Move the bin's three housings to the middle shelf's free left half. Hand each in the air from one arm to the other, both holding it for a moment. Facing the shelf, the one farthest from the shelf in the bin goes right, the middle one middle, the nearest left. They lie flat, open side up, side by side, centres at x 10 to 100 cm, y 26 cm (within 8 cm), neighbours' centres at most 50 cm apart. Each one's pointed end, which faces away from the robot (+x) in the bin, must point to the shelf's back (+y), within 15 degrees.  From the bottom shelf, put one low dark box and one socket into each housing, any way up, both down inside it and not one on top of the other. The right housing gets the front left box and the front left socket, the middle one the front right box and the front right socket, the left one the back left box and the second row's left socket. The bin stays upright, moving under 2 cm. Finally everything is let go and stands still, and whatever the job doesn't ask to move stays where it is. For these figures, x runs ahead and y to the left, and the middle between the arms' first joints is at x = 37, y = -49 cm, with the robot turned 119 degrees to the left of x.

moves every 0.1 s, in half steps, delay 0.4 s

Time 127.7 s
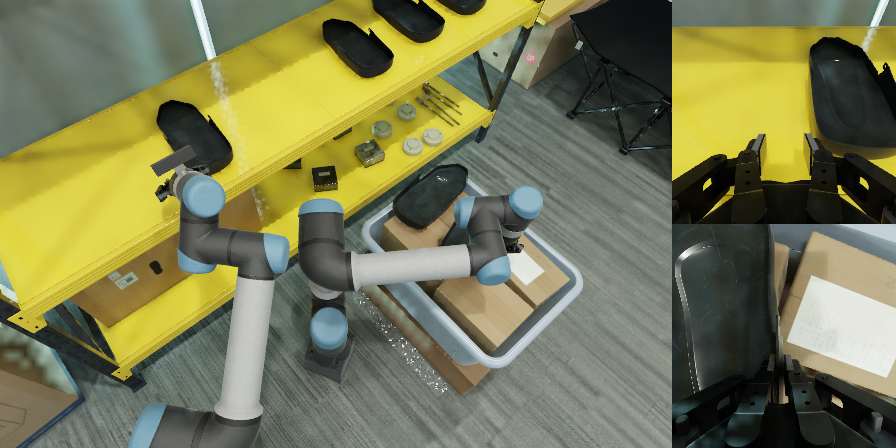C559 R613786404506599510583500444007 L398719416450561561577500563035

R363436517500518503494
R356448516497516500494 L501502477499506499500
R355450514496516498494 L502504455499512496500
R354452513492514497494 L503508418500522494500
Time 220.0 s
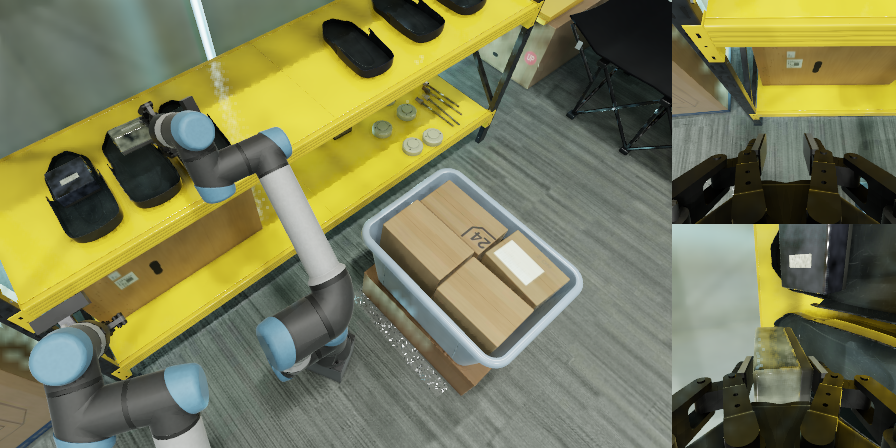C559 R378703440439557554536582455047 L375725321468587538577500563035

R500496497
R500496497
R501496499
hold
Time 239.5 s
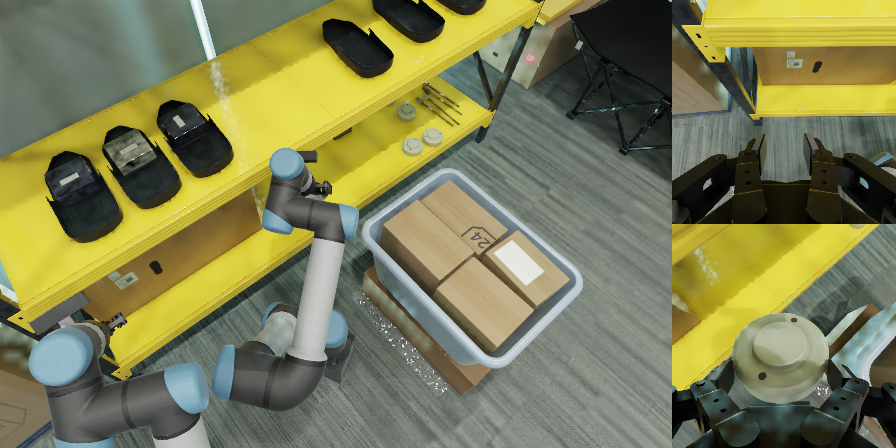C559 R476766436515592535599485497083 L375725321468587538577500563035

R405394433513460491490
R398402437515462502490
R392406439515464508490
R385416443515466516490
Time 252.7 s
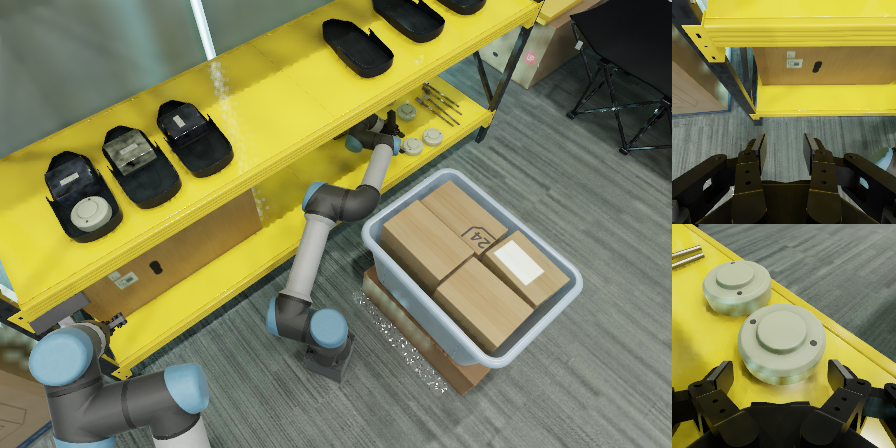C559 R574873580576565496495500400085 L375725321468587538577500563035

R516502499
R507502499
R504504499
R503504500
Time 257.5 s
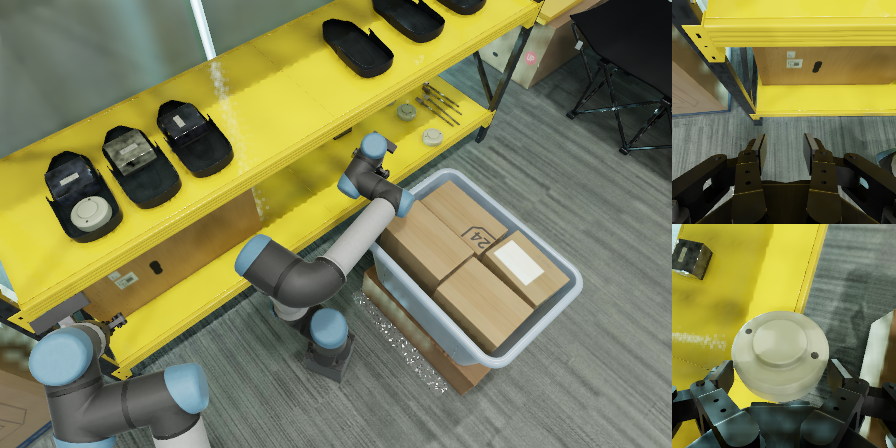C559 R526805492503591542582521448083 L375725321468587538577500563035

R468364424498474474490
R462362426501472475490
R459364429502470476490
R449364436504470477490
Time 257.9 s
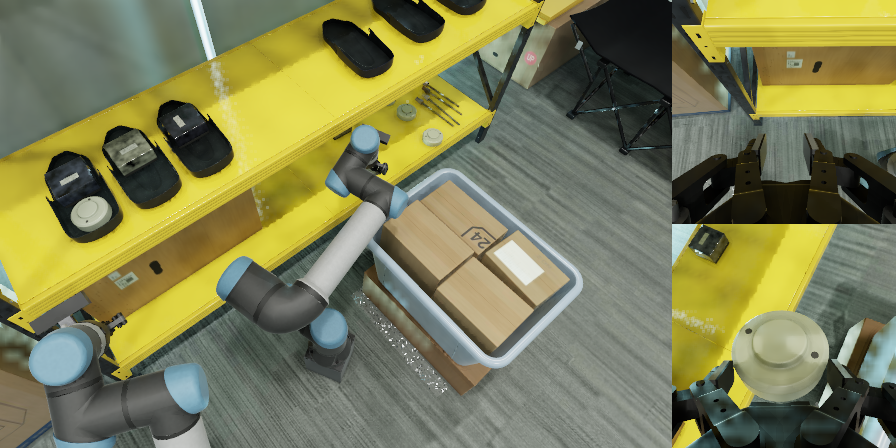C559 R520780475509591541593508463083 L375725321468587538577500563035

R444364440505470479490
R428368449509468483490
R420370454513466488490
R398382469516464496490
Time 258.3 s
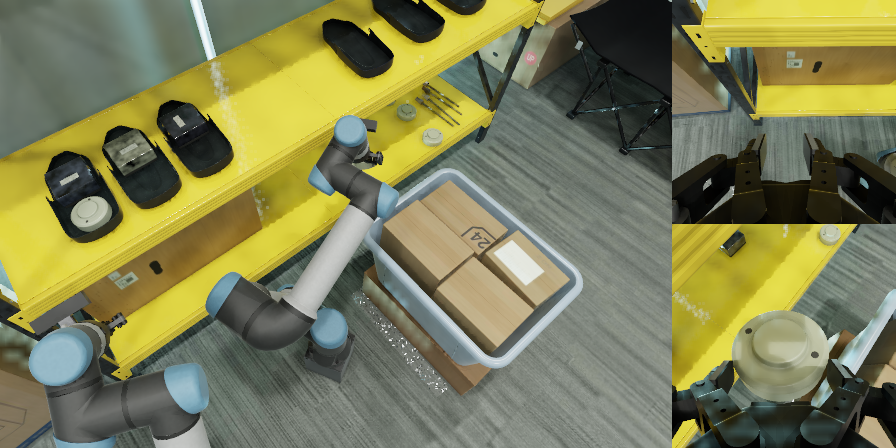C559 R514760464514590542597496478083 L375725321468587538577500563035

R386390477518462505490
R369410491519462515490
R363422499518460522490
R354440504515460527490
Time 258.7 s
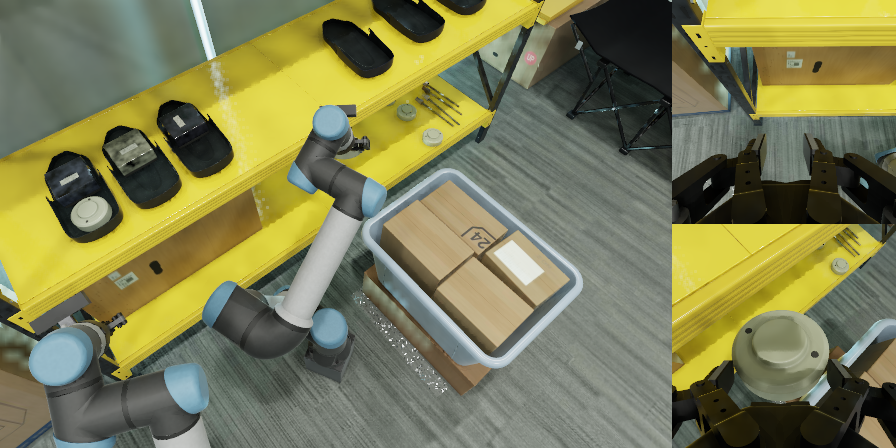C559 R499734455511585551599488500083 L375725321468587538577500563035

R353448506510460529490
R347460503507462529490
R346464501503462527490
R346472493501464521490
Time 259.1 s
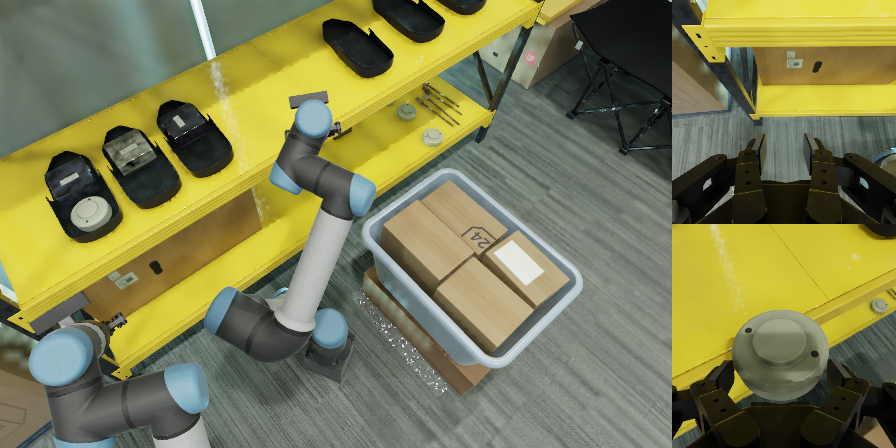C559 R478721455490580559598497521083 L375725321468587538577500563035

R348474488499466517490
R352484473501472501490
R357488463503476489490
R381498454507486478490
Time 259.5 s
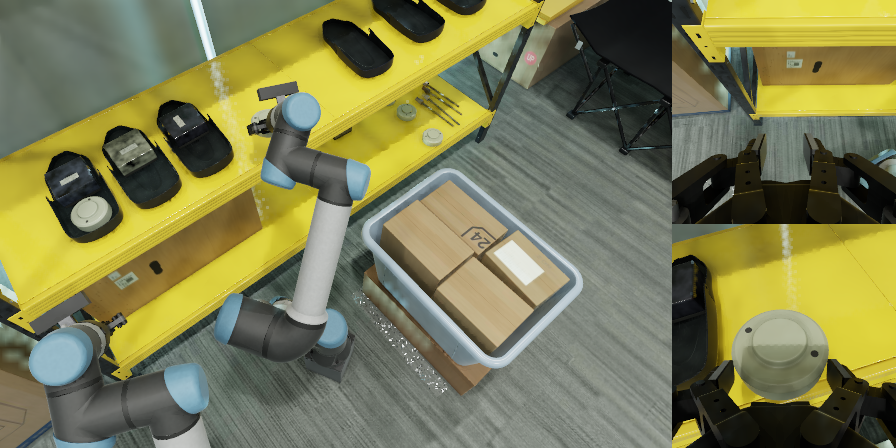C559 R451715456462574556589513543082 L375725321468587538577500563035

R403502454508492473490
R435504462508498479490
R452502471506498483490
R479498486505500493490
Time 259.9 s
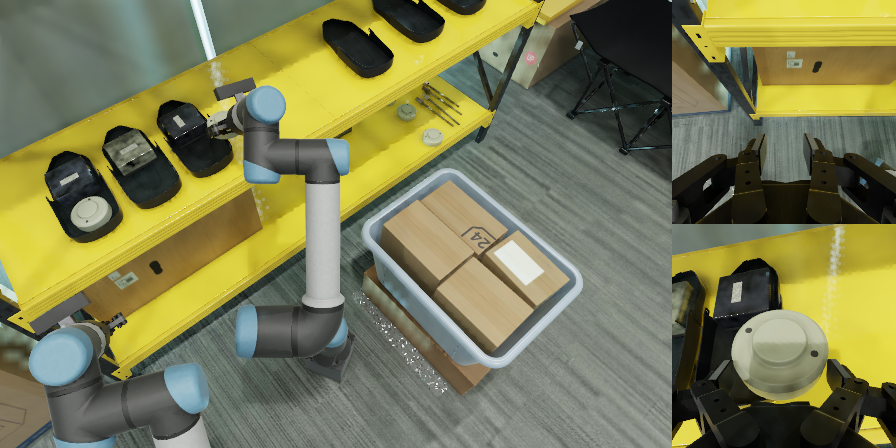C559 R424713451453574548580513558082 L375725321468587538577500563035

R490496493
R501494499
R502494496
R503494497
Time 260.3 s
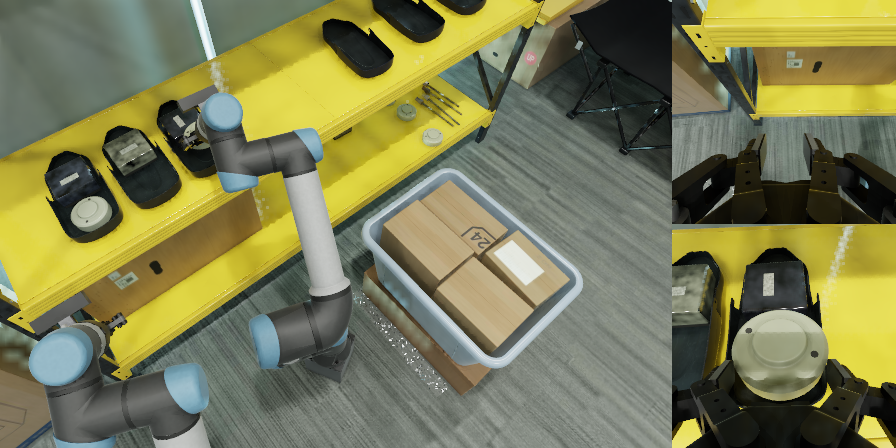C559 R412714445462578549580500560082 L375725321468587538577500563035

R502496496
R501496499
hold
hold
hold
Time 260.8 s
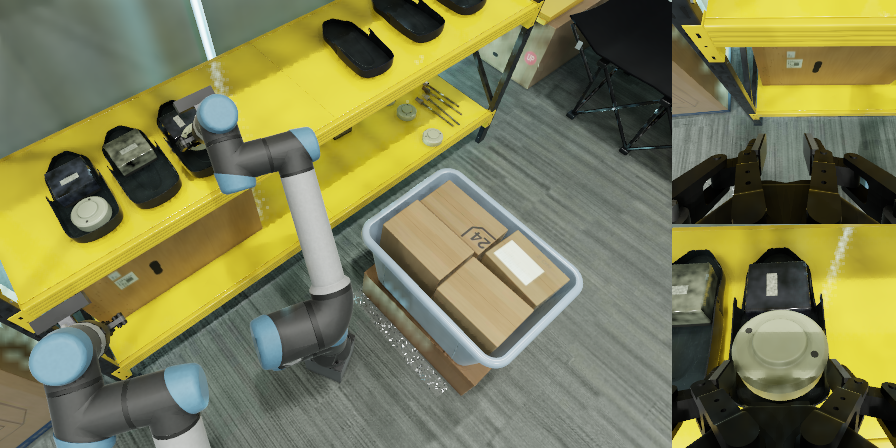C559 R412714445462578550580500560082 L375725321468587538577500563035

hold
R494520505
R487540512
R485554516
R487552515
R491550511
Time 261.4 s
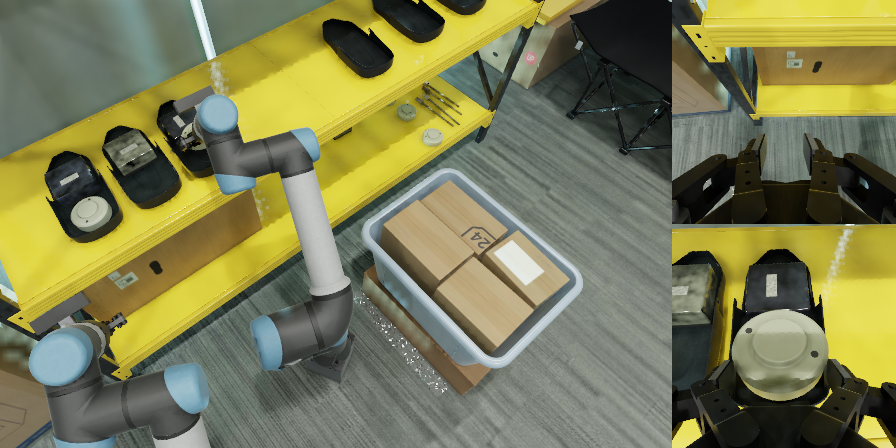C559 R412714445462578550580500560082 L375725321468587538577500563035

R493548507
R496542504
R496538504
R497524503
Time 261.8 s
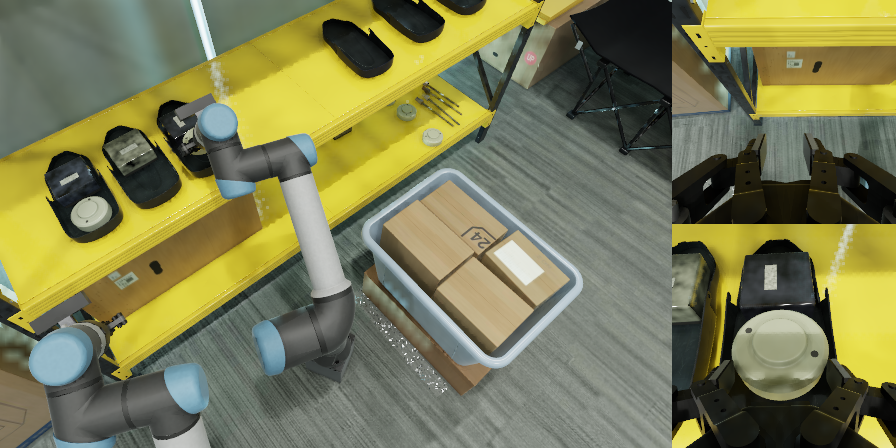C559 R409724448462578550580500560082 L375725321468587538577500563035

R497512500
R499502499500498500514
hold
hold
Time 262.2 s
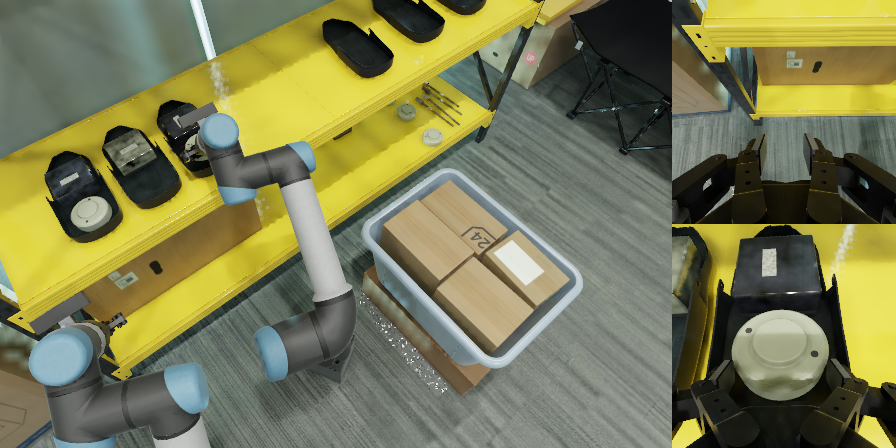C559 R408730448462578550580500560082 L375725321468587538577500563035

hold
hold
hold
hold
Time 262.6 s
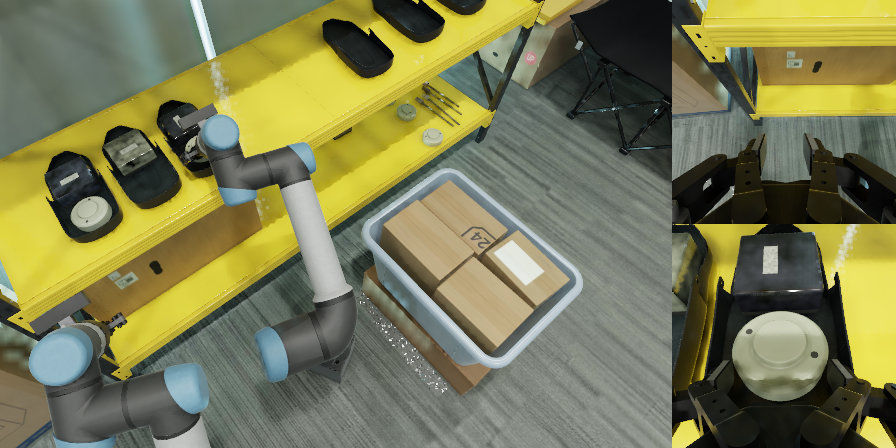C559 R408730448462577550579500561085 L375725321468587538577500563035

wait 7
R507480490
R515458484
R529436473499502499500
R541430470
R578464472493506498500
